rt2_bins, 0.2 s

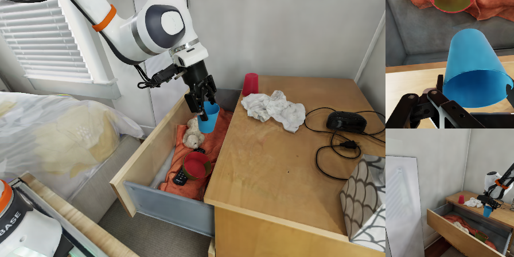R 514 -166 93, 3 -31 -95, 100 8 1, 74. Camera 59 -421 423, 65 47 -59, 53 -85 -9

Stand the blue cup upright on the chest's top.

0 139 110 137 119 128 128 156
